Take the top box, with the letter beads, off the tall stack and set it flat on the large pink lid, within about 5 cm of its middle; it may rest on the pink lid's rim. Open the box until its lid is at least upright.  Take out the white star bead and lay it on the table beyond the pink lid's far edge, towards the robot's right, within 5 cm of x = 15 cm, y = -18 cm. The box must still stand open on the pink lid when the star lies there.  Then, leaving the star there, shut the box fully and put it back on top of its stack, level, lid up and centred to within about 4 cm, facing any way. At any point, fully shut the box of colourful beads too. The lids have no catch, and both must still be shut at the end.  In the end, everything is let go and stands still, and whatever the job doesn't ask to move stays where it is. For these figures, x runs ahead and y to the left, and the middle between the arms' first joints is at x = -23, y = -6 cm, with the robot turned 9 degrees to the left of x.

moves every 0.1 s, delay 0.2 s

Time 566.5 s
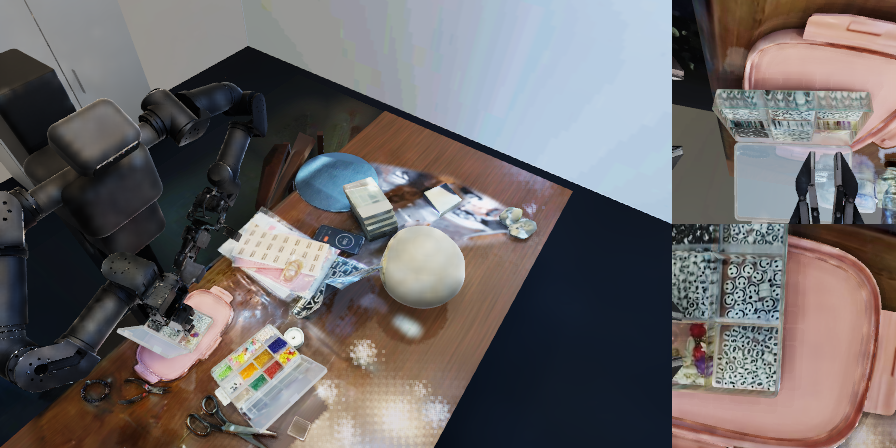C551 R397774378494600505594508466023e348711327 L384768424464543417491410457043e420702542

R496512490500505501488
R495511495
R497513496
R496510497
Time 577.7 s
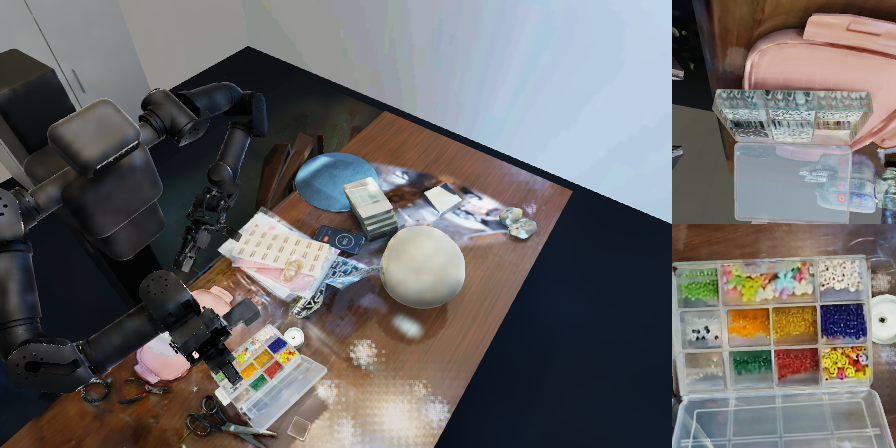C551 R442752343510599501567494426090e364701329 L384768424464543417491410457043e420702542

R525491498499502501500e523482509
R532489492497502501500
R535490494498502501500
R531495489
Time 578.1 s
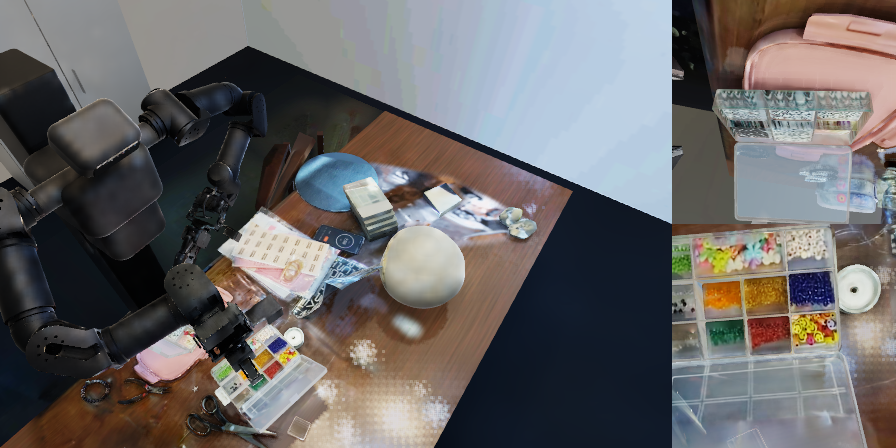C551 R454748342509600499565493424090e375695334 L384768424464543417491410457043e420702542

R530499482
R527501481499501500500
R525504480
R525508479
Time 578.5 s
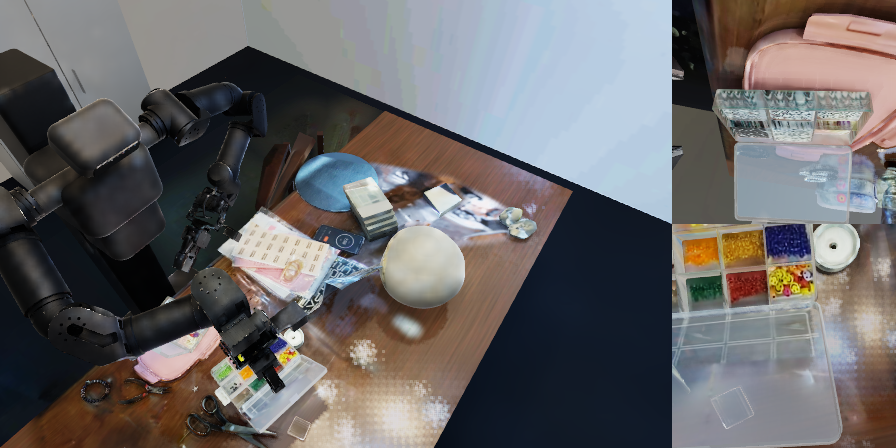C551 R466748335508600497564493423090e384691342 L384768424464543417491410457043e420702542

R520508480
R511518491
R504529498
R500527503
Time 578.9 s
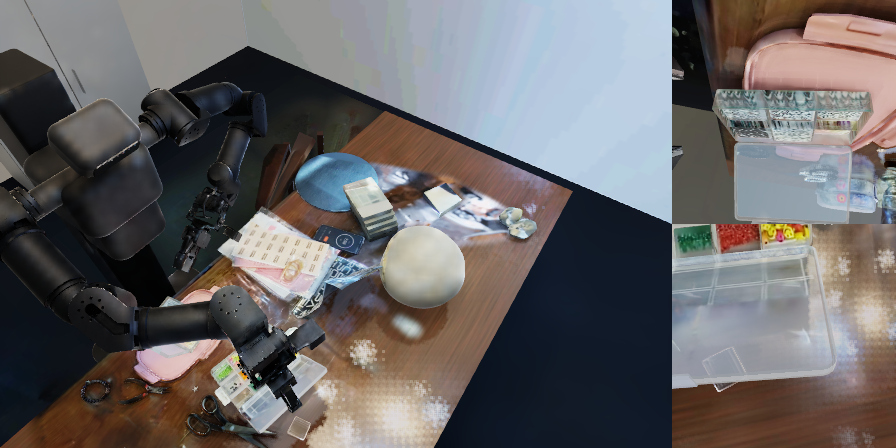C551 R474752327509600496564492423090e391689351 L384768424464543417491410457043e420702542

R496524506
R495524507
R491511510
R490493512
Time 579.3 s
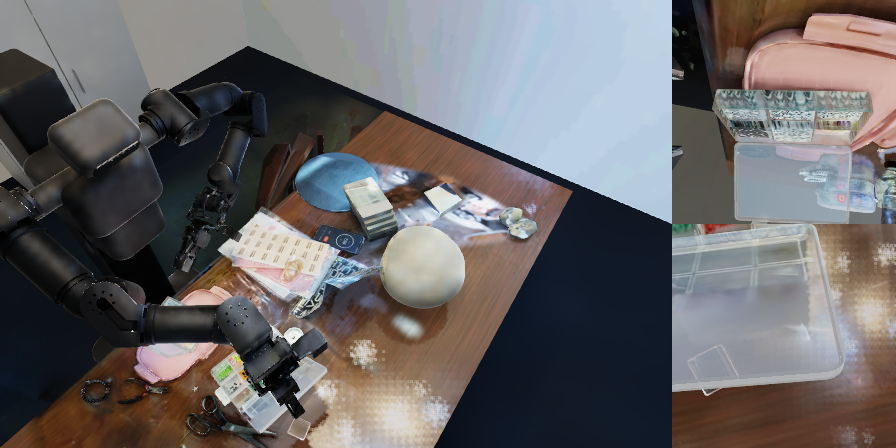C551 R474763328509600496563492423090e392691353 L384768424464543417491410457043e420702542

R491483508e488495478
R491483508e490492480
R489479509
R487478514
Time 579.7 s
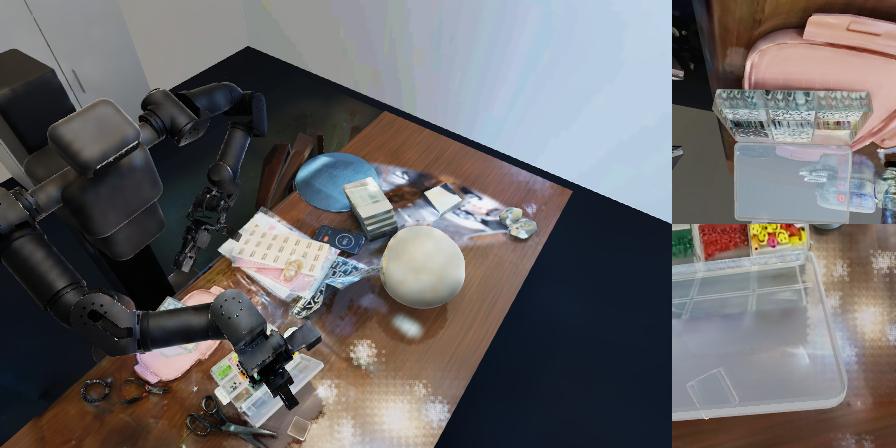C551 R469758333508600498563493423090e388692347 L384768424464543417491410457043e420702542

R484481517
R482484518
R481490520
R480495521
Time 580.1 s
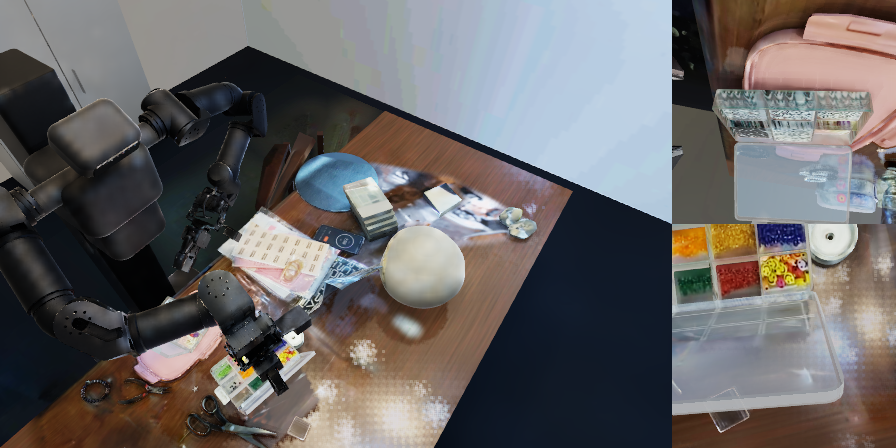C551 R463750340508600497563493423090e383691340 L384768424464543417491410457043e420702542

R479500522501499499500
R478503523503499498500
R477507524504500497500
R477510525504500497500
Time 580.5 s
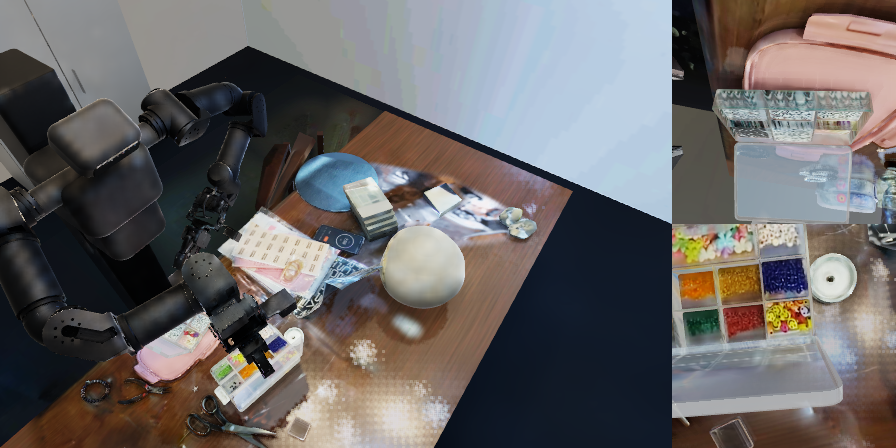C551 R454749348510600498563493423090e378695337 L384768424464543417491410457043e420702542

R473520528506499497468
R471526529507499496468
R477521520506500498477
R482523516504500500494
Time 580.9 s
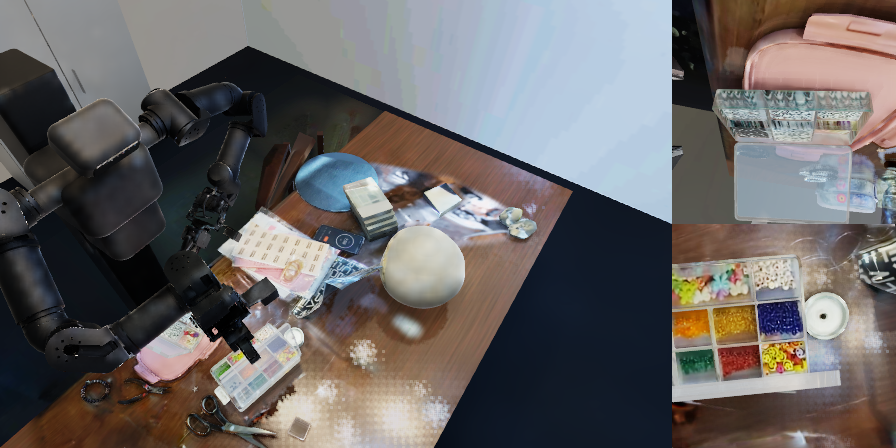C551 R446753357517598503563491423064e371707338 L384768424464543417491410457043e420702542

R485528514
R485527514
R488528513
R491532511
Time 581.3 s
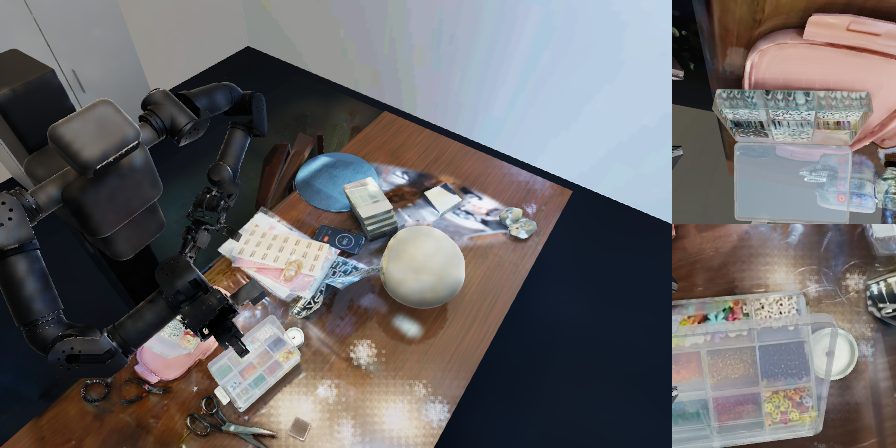C551 R440762362517598506563493423059e363718342 L384768424464543417491410457043e420702542

R491530511
R493521507
R497514504
R499510502
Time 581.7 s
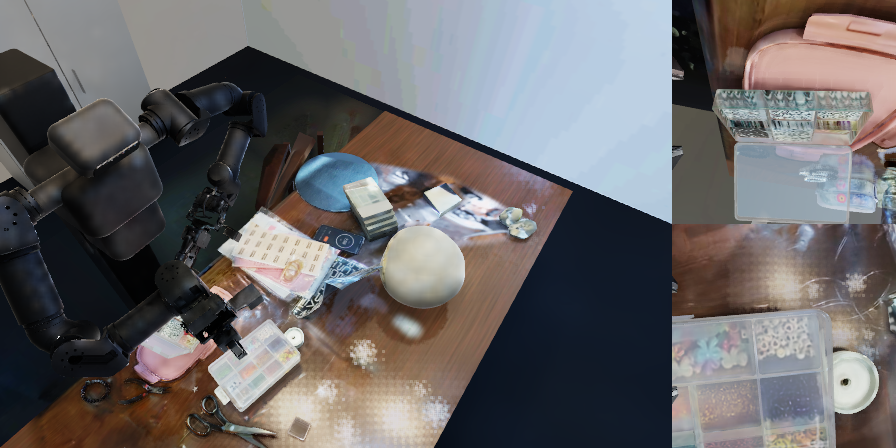C551 R437772365518598506563493423059e359724346 L384768424464543417491410457043e420702542

R499507502
R499505502
R499505502
R499496502
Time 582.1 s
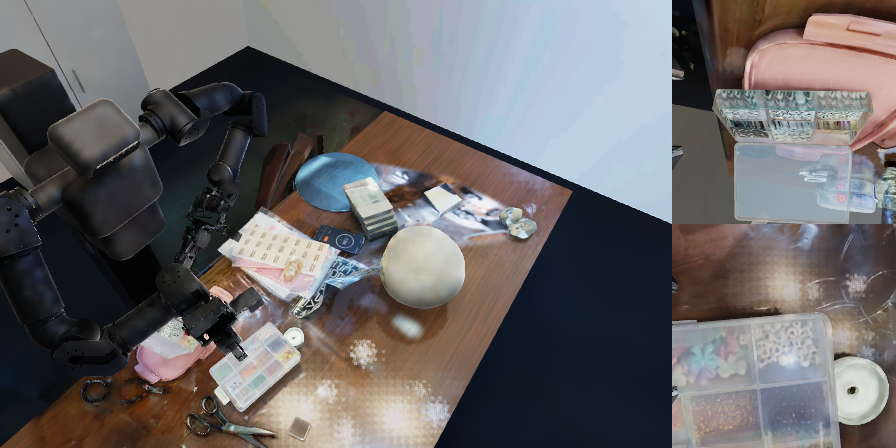C551 R438775365518598506563493423059e358726348 L384768424464543417491410457043e420702542

R497486502
R499478500
R502475498
R502485498
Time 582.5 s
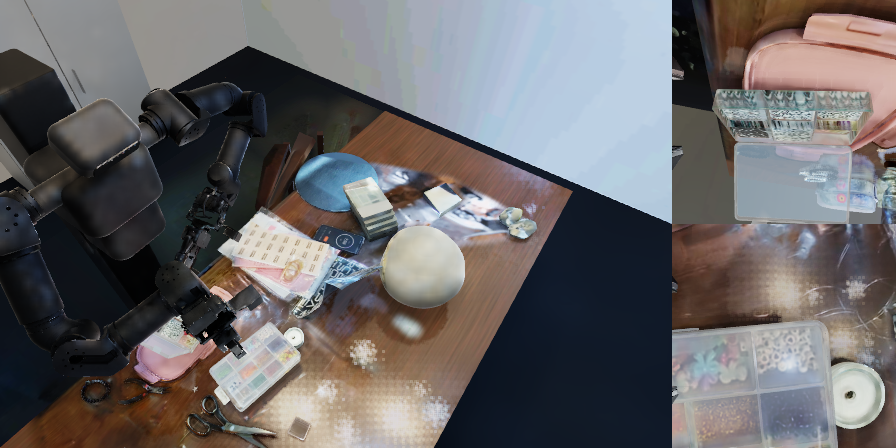C551 R436771366517598507563495422059e359724346 L384768424464543417491410457043e420702542

R502495499
hold
hold
R486490491504493500485
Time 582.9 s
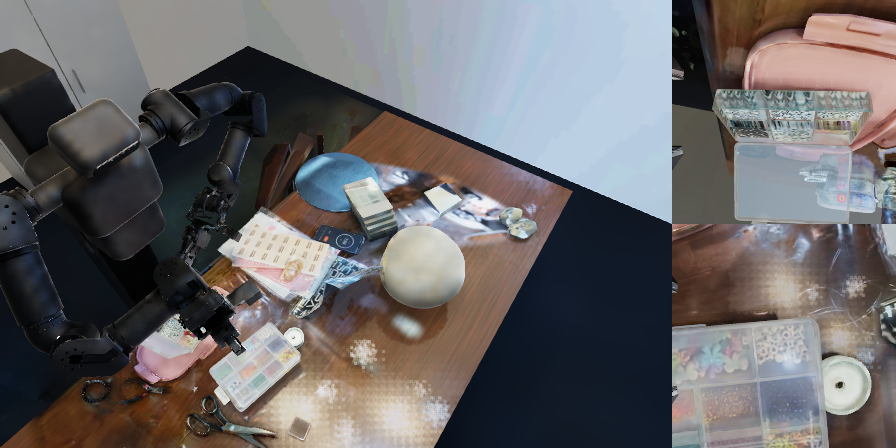C551 R437767366517598507563494423059e359722343 L384768424464543417491410457043e420702542

R472480481507486501486
R466477472506485501490
R466477474506484501500
R467480477506486500500e459480470
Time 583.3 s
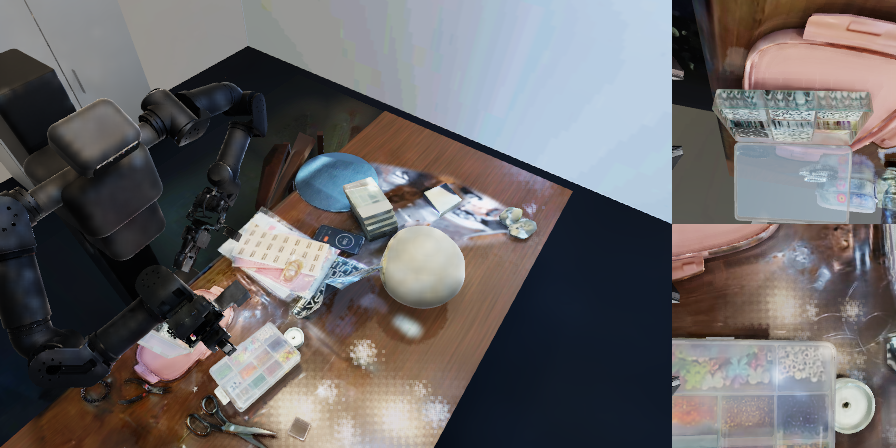C551 R429761360514598517576501435045e350720336 L384768424464543417491410457043e420702542

R470482478505489500500e462477472
R477484480503491500500
R476489483503494499500
R468493487504494499500
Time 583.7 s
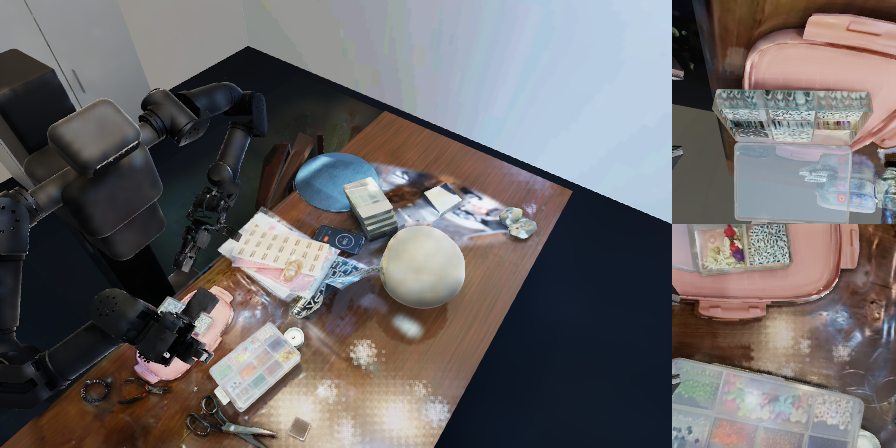C551 R417753353509596527587506451045e334713326 L384768424464543417491410457043e420702542

R468495488503495500500e463478486
R468498490503498500500e461475488
R465498489502499499500
R462501491503499499500
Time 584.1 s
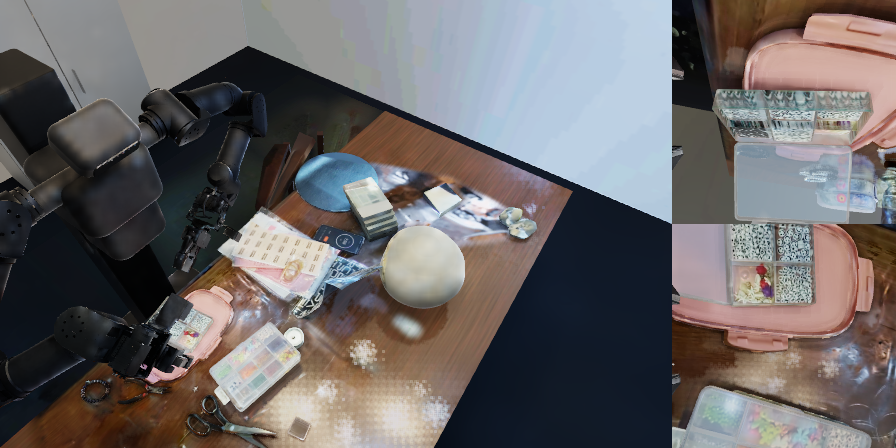C551 R405751349508594534590508457045e320707322 L384768424464543417491410457043e420702542

R474503494
R474505496502500500500
R468505499503499498500
R464506496502500500500
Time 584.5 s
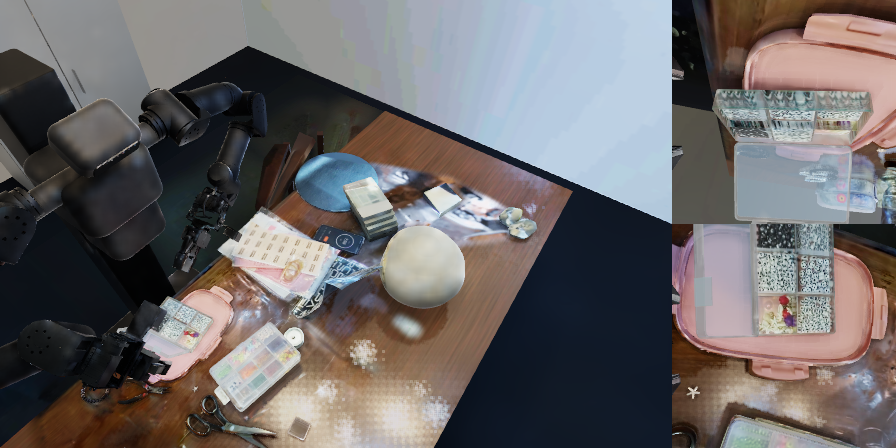C551 R395751347510592538591507459045e306699321 L384768424464543417491410457043e420702542

R469515505502500501500
R474524514
R480521515
R486518519502499502500
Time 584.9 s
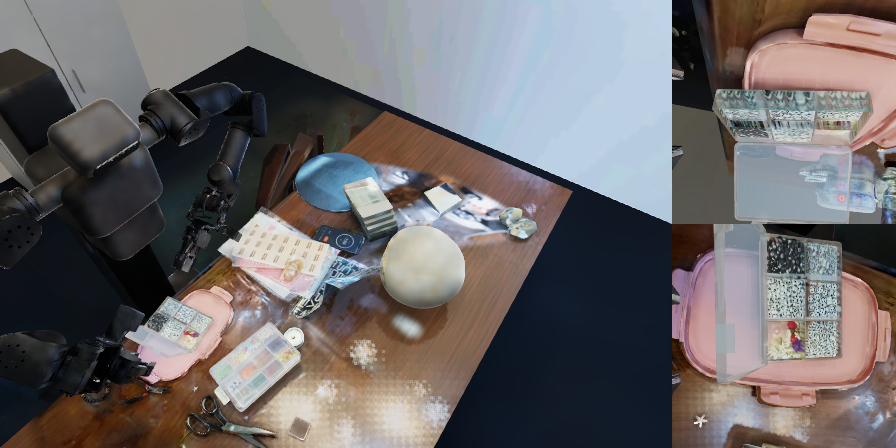C551 R384756348513591540591506459045e296690321 L384768424464543417491410457043e420702542

R490518524
R498506529
R507492529
R517487531
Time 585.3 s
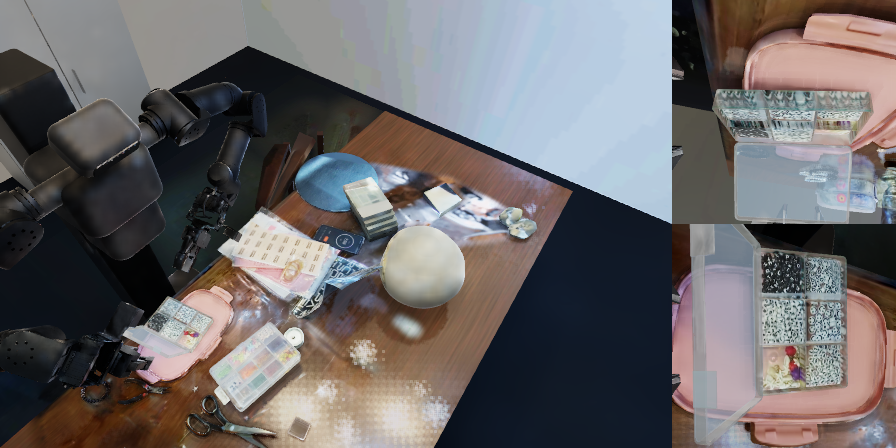C551 R380762356510591541591509459045e295692323 L384768424464543417491410457043e420702542

R519489534499499499500
R514492525
R514497526499498499500
R514504528497499500500
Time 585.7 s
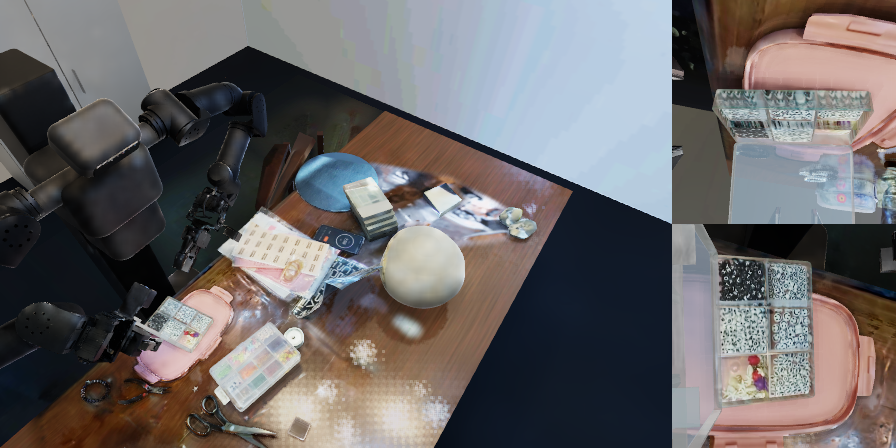C551 R385758367509591540591509459045e302704325 L384768424464543417491410457043e420702542

R514503533499498500500
R512509529498498501500
R512517528496498501500
R509517526497498501500
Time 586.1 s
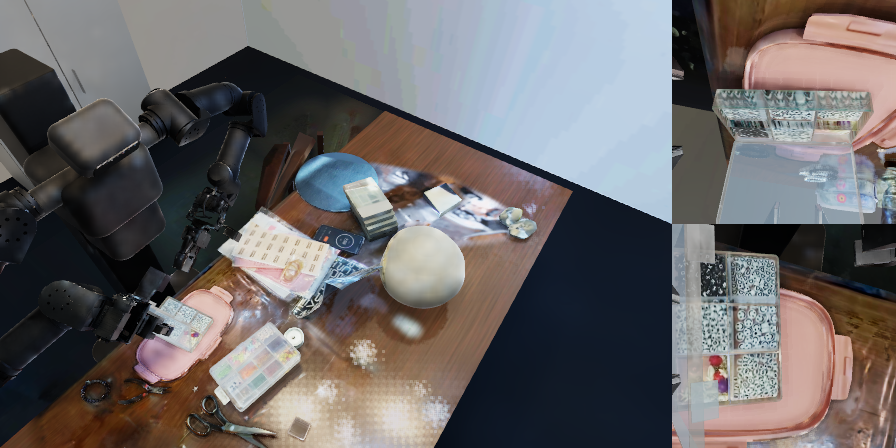C551 R389761377508593535590508458045e314712326 L384768424464543417491410457043e420702542

R508521523496498502500
R508527521494498503500
R505523518495498503500
R507518521494498503500e533514516
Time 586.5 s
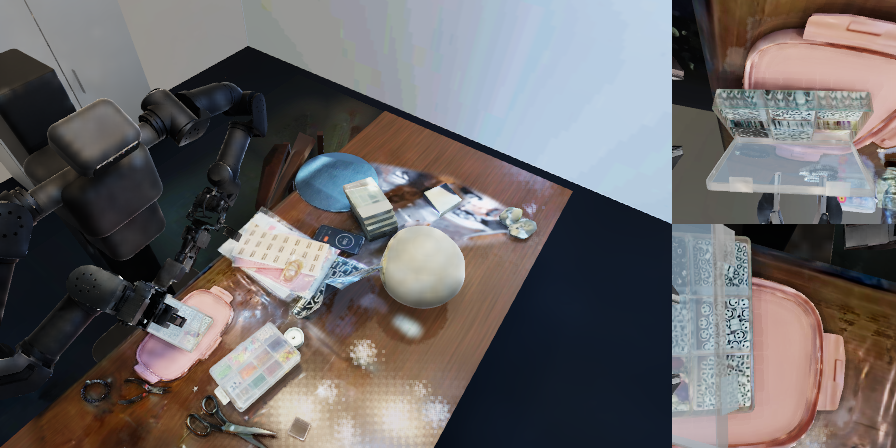C551 R393771386505596529591508459045e328718330 L384768424464543417491410457043e420702542

R511518525493499503500e543515521
R506517523497498502500
R504512509
R501507502
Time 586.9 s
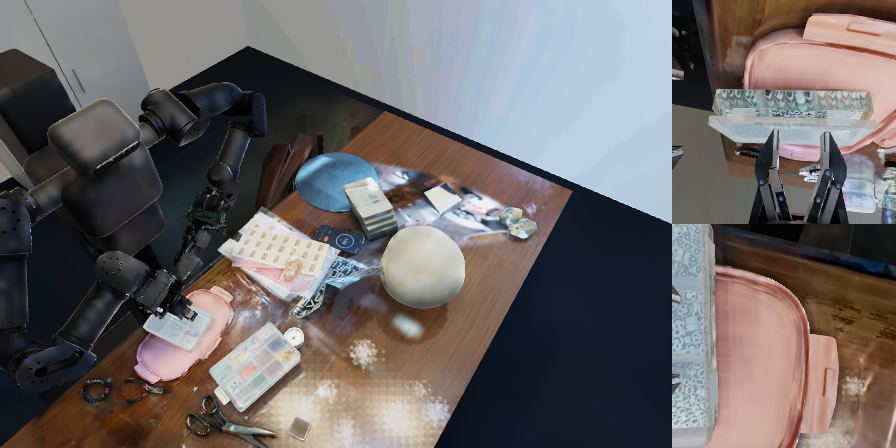C551 R395778394501598522591508459045e339723335 L384768424464543417491410457043e420702542

R499503502
R496493495503500499500
R494483488506501497500e465501496
R489485477510502496500e437499497
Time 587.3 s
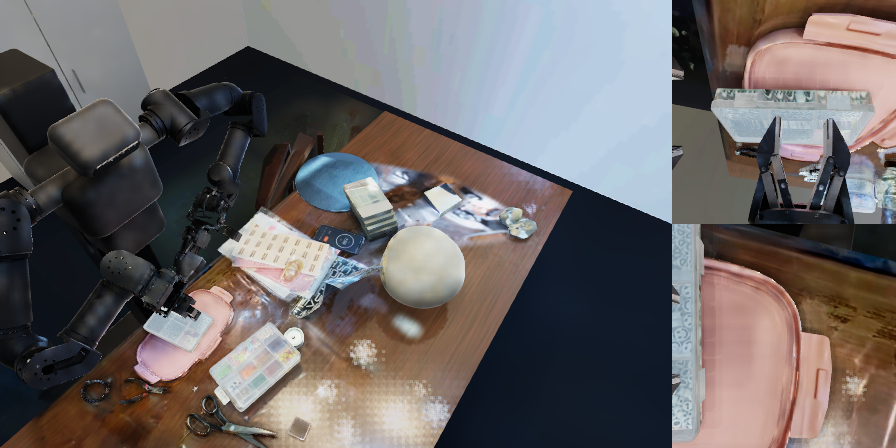C551 R395779394502597523591508460045e335724336 L384768424464543417491410457043e420702542

R481496472513502496500
R478501467511503496500
R480502470509503497500
R483503476508503498500
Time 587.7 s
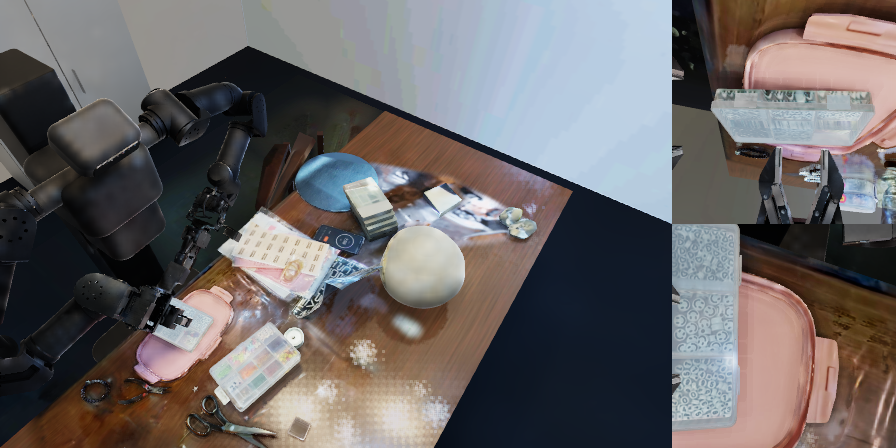C551 R391774384509592538592507461045e315721334 L384768424464543417491410457043e420702542

R489503484504502499500
R491503487502502499500
R492502489504501499500
R491503487503501499500
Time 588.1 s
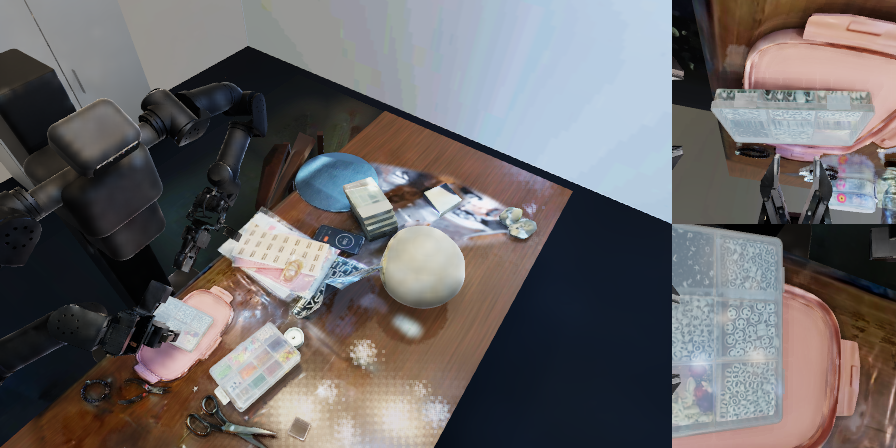C551 R387774377514588546591507460045e301715333 L384768424464543417491410457043e420702542

R493502489502501499500
R493502492502500500500
R495502493502500500500
R496502494
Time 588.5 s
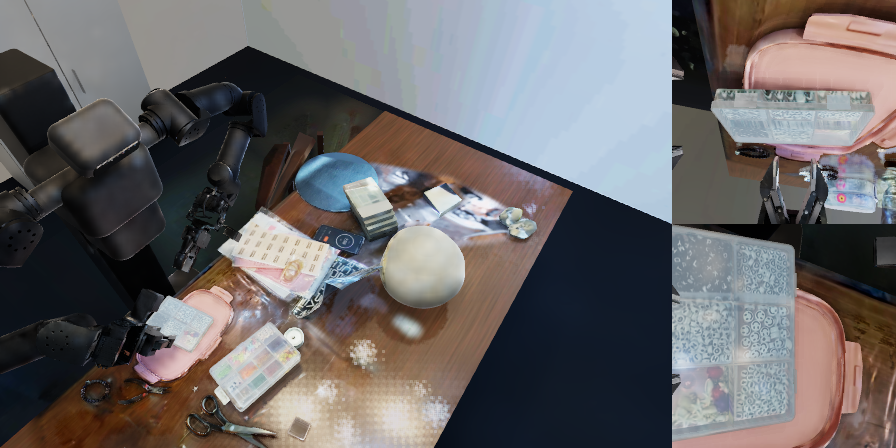C551 R385775374515585550591507460045e296711332 L384768424464543417491410457043e420702542

R496501494501501500500
R496501495502501499500
R496501494
R496502496
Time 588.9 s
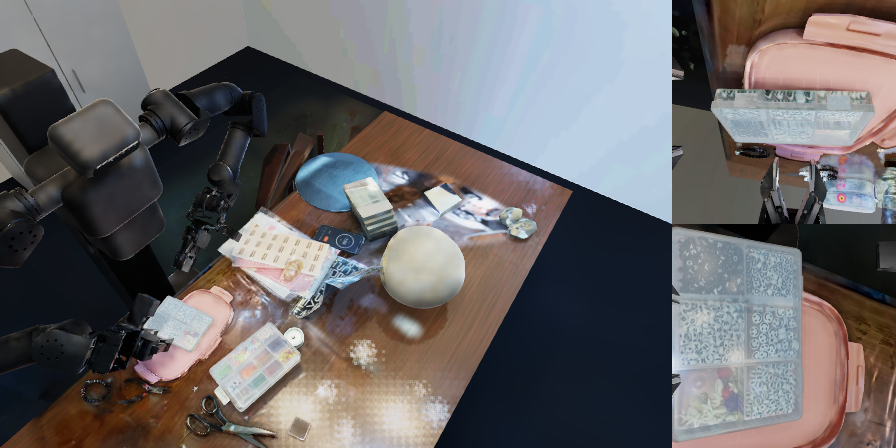C551 R384775372517584552591507459045e294709332 L384768424464543417491410457043e420702542

R498501498
hold
hold
hold
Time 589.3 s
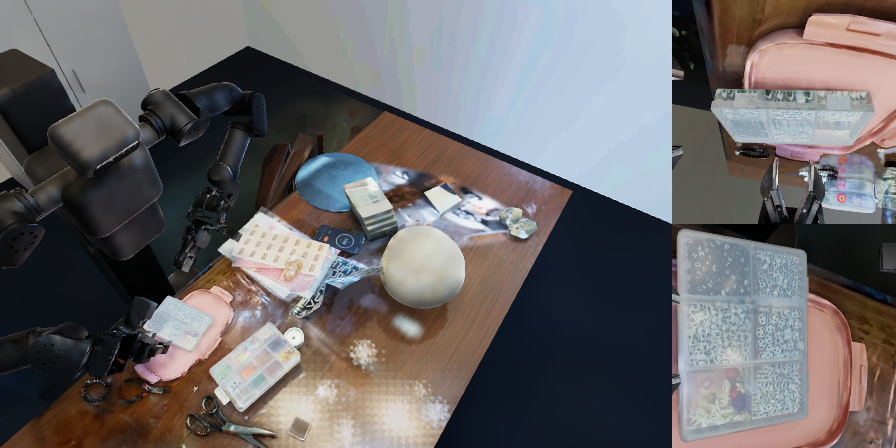C551 R383775371517584552591508459045e293708332 L384768424464543417491410457043e420702542

R497512498497499502522
R495524496493499504522
R497524503494499503515
R501518508497499501500
R504509510 L498504495499501500500
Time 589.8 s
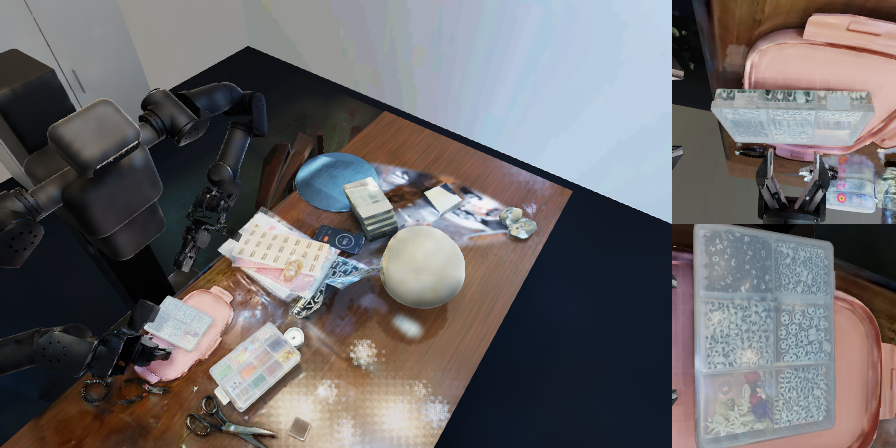C551 R382782369513588546591508459065e295710333 L384768424464543417491410457043e420703542

R506502511 L497508491
R507499512 L497510488500501500500
R507498513 L497510488500502500500
R501493500 L498509488
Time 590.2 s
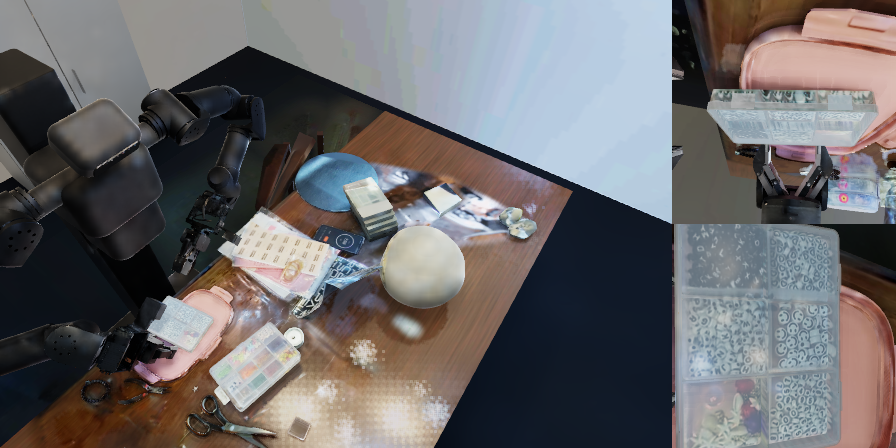C551 R383785373512589544591508459066e296713334 L383771421463543418490410458043e418707540

R495487486 L498510488500502500500
R494479478503501498500 L497509489
R496474482506501497500 L499508490
R497477484505500497500 L498507493500501500500
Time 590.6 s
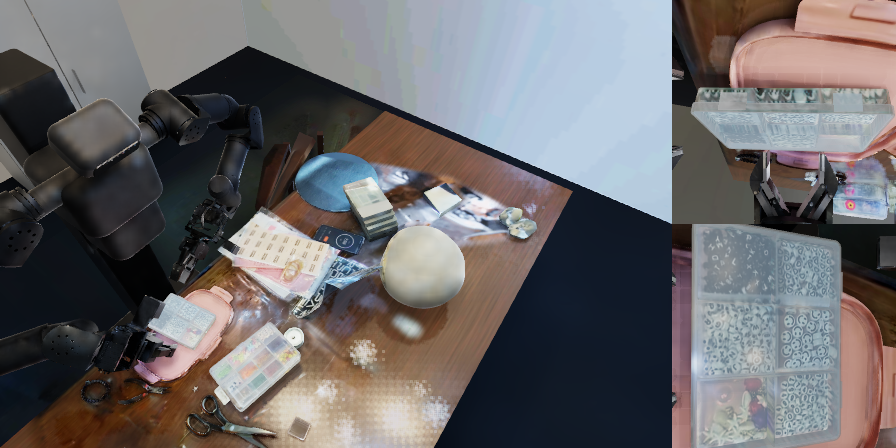C551 R382780371514587548591508460066e295710332 L382774416461542418490410458042e416713537

R498488491 L498504496
R498491492501501499500 L499503497
R498488494503501499500 L499503497500501500500
R498488493503500499500e494492499 L499504497
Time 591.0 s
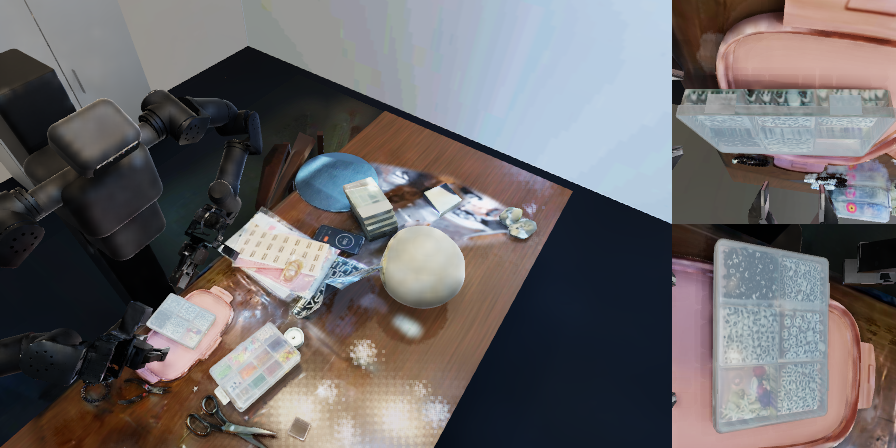C551 R382773366517583553591508459066e292703330 L382776414460542418489410458042e415717534

R498491494e495495501 L500503497
R499493495502501499500 L499503498
R499494497 L499502498501501499500
R498496496 L499502499
